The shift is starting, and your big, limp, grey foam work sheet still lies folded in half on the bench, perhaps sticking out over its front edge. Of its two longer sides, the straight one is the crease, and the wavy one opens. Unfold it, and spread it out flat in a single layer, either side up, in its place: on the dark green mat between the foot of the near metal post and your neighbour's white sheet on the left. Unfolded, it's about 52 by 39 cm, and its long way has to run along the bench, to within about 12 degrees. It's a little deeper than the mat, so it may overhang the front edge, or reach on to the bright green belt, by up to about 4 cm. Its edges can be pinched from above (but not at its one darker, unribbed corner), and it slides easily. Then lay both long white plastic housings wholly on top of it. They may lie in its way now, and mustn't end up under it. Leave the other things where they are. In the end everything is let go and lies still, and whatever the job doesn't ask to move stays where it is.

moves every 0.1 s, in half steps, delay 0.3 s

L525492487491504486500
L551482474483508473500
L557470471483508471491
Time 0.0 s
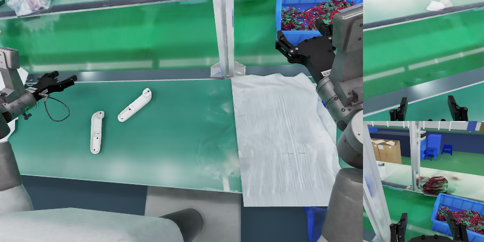C568 R539612335481523595598499519070e538633201 L370650348525559576595500468071e363639222

L555474469487508471491
L531482485491504482495
L521498469478498495500e347412483
L526510445464500500500e335390491
L529514439464500502500e360396494
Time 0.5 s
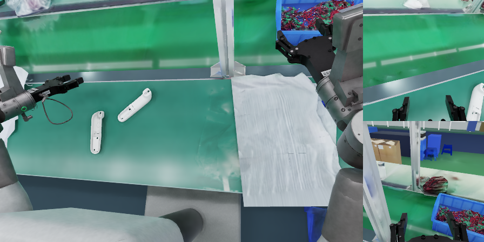C568 R539612335481523595598499519070e538633201 L383645341545559567589474463063e360638224

L524530417454498510500e368386504
L518542401449496520500e387390515
L509550389445496531500e393382527
L503554384444496537500e394360543
L496544408457498530500e416376538
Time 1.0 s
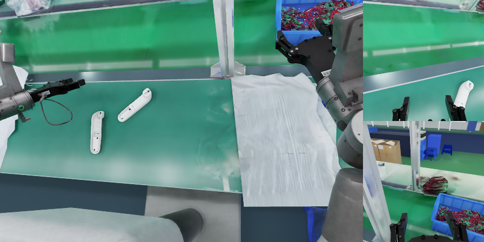C568 R539612335481523595598499519070e538633201 L387644336545566560589467469063e340624223

L488538416461498530500e430376545
L489526444475500525500
L494514464483500519500
L499506480490500510500e485450529
L499502488494500508500e489458523
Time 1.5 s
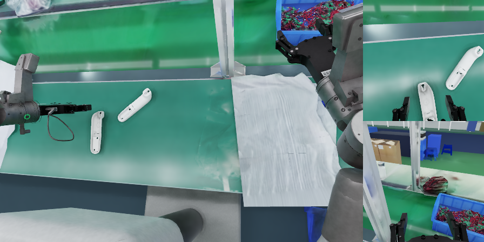C568 R539612335481523595598499519070e538633201 L388652317529589535596476482063e322601231

L497506482492500508500
L501506482492500506500
L501504486492500506500
L504502490494500504500e499482518
L504502492496500504500e495474518
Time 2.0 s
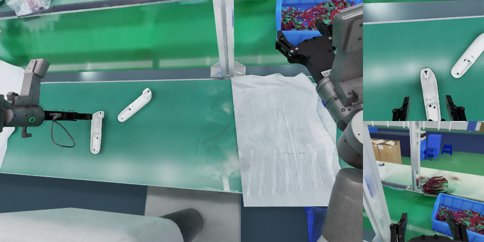C568 R539612335481523595598499519070e538633201 L387655311520595526598484485063e320592237

L494504490494500506500
L499504488494500506500
L500502494
L504498500e496484506
Le496480504
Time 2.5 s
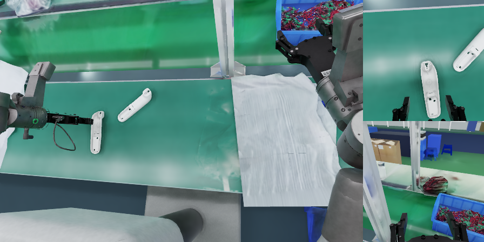C568 R539612335481523595598499519070e538633201 L387656307515597520598488486063e320590241

hold
hold
hold
hold
hold
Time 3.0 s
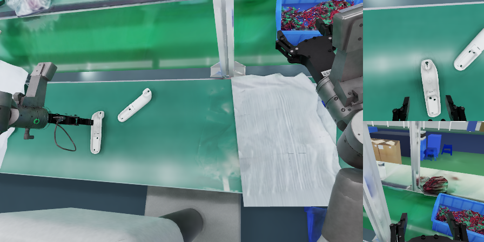C568 R539612335481523595598499519070e538633201 L387656307514597519598489486063e320589242

hold
hold
hold
L512526497502490510500
L520546495505482518500
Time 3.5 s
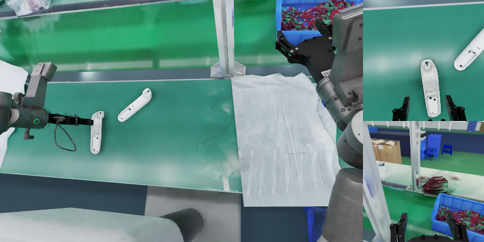C568 R539612335481523595598499519070e538633201 L387656307514597519598489486063e320589243

L533540486500488508500
L516530495500496506494
L506530500500498504494
L504532498e503496512
L502528496e500492510
L496520500
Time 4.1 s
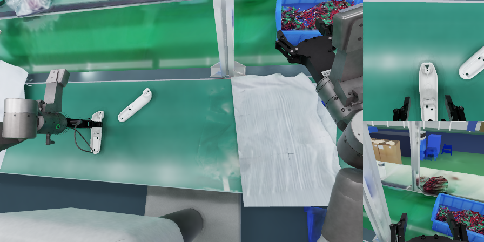C568 R539612335481523595598499519070e538633201 L390665307502597523600499496059e323595249

L498516500500498502500
L500516500
L502518496
L500518496e500492510
L500516496e501490512
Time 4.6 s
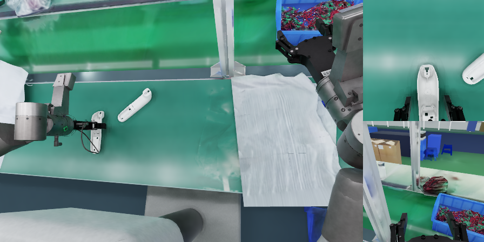C568 R539612335481523595598499519070e538633201 L391670307501597523600499497057e324595250

L496506502
hold
hold
hold
L498502500500498502460
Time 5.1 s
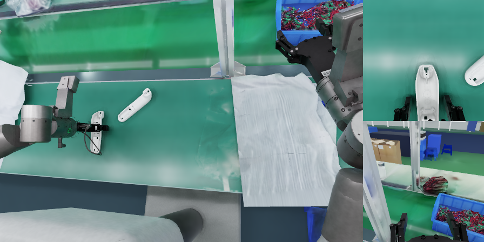C568 R539612335481523595598499519070e538633201 L391673306501597523600499497057e324594251

L498500500500498502460
L502500500500500500460
L500500500500500500467
L500500500500500500467
L498500500500500500467
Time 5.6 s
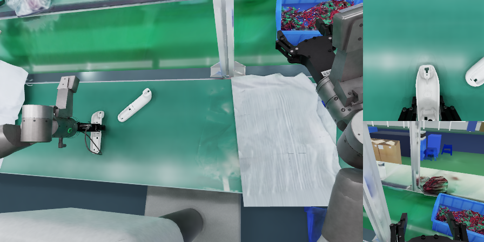C568 R539612335481523595598499519070e538633201 L391673306501597523600500498035e324594251

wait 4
L468468507
L435436515
L421440528
L427466523504500500490
L429480517
L451486512
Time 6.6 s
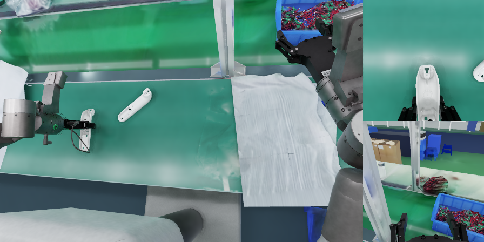C568 R539612335481523595598499519070e538633201 L383666307501598522600499497035e321587247

L453490514
L443492515500502498490
L423490520
L449494512
L450498510
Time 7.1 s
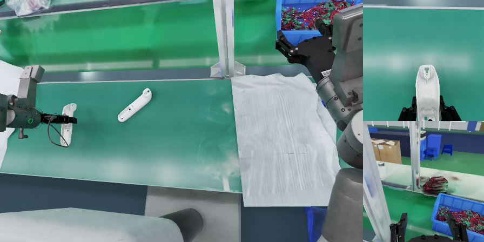C568 R539612335481523595598499519070e538633201 L369662311503597523600498496035e317577239

L441500515
L423500516
L452502508
L452506508
L442512511
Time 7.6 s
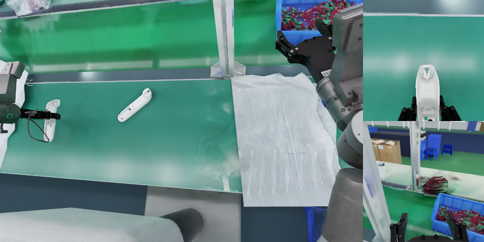C568 R539612335481523595598499519070e538633201 L353661315503597523600498496035e317571234

L424514511
L452510504
L452512506498496502490
L444516511
L438518511
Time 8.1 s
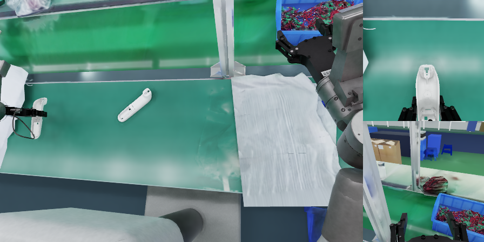C568 R539612335481523595598499519070e538633201 L339662319502597523600499496035e316569232

L456514506
L470520503
L480526503
L484526501
L486522501
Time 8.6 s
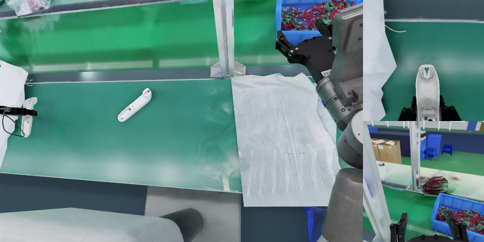C568 R539612335481523595598499519070e538633201 L326665322501597523600500497035e316569233

L488518501
L492516500
L494514500
L494514500
L492512500
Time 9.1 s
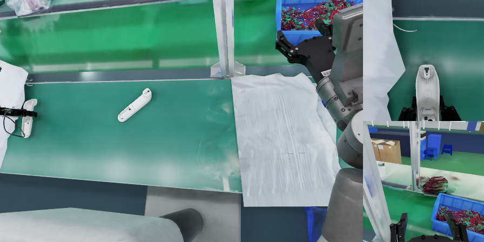C568 R539612335481523595598499519070e538633201 L322670322501597523600500497035e317571234

L494512500
L498508500500500502519
L502504498500500502519
L504504498500500500515
L504504498
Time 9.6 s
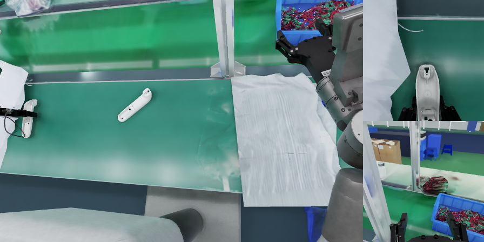C568 R539612335481523595598499519070e538633201 L320672323501597523600500497035e317572235

hold
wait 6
R504514500488500493500 L502470502
R508530498475502487500 L504440502
R508518500481502487500 L500438508
R506518500481500487500 L527454515510504498500
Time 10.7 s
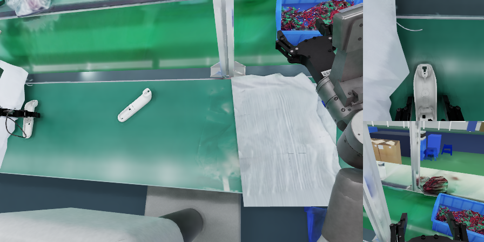C568 R539613335482526595598498519070e539633202 L320672322500597522600500498051e317572235

R510526500475502485500 L553464518514506493500
R508518502481502487500 L545472514510504496500
R508518502481500487500 L545476514510504498500
R510528500473500485500e549462528 L559476519514506495500
R510520502479502487500e545464524 L553482516512506495500
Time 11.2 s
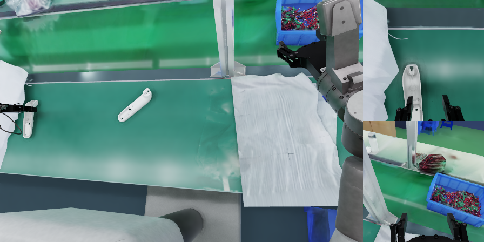C568 R541620334487547587598491519070e548628206 L327661324504596527600498495051e316568232

R510518502481502487500 L551482514512506495500
R510528500475500485500 L561480517514506495500
R508520502479500487500 L551484514510504496500
R518526497475502483494 L524492507
R518536495469502481494 L504494504
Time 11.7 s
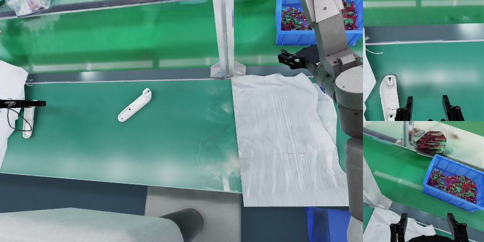C568 R543627334494565576597485520070e558618213 L341657328509592537599494491051e316567231

R528538489465504480495 L500494504
R531536487465506482500e534390554 L500496504
R541530474471508487500 L498496502
R544530460476512495500e512442505 L500496502
R539522466484512499500 L500496502
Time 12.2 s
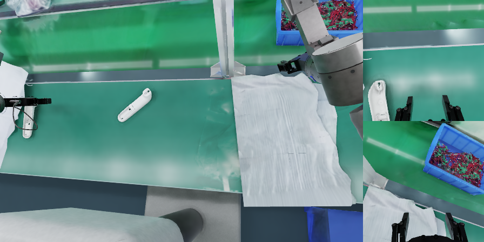C568 R545638331504583555595480524064e573593221 L346656329511591539599493489051e316567231

R530522461490512506500
R532524447493516512500
R535526438493516512500
R524522453494510508500
R522520461494508506500
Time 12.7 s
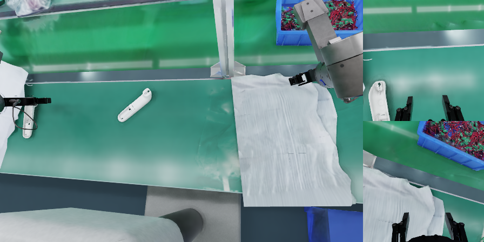C568 R553645321508591540597485517064e576580222 L346655329511591540599493489051e316567231

R516518463494508508500
R518516465496508508500
R515512471496506506500
R513510475496506504500
R507508482498504504500
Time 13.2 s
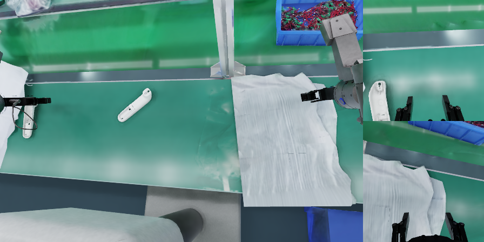C568 R558650311502593536599494509064e577571213 L346655329511591540599493489051e316567231

R507508484
R507508486498502502500
R507508486498504502500
R507506486498504502500
R505506488
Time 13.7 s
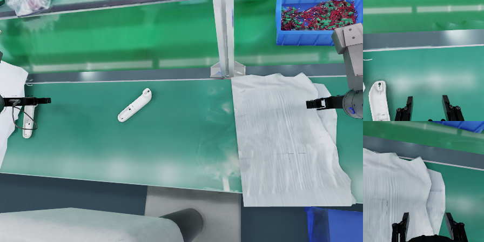C568 R560652307500594534600498505064e576566209 L346655329511591540599493489051e316567231

R502504492
R502502496
hold
hold
R498528498
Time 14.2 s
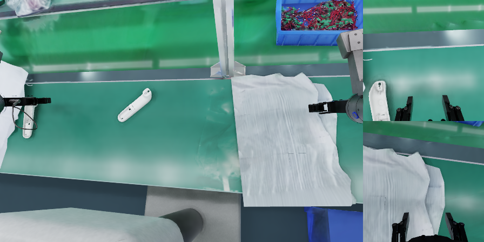C568 R561653304499594534600499503064e576565208 L346655329511591540599493489051e316567231

R494548498
R490554494
R494532498
R498526500
R500526504
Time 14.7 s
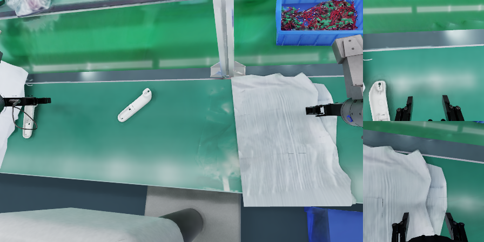C568 R561658304500594534600499503064e576566209 L346655329511591540599493489051e316567231

R498528502
R498522502
R498518502
R498518502
R498518502
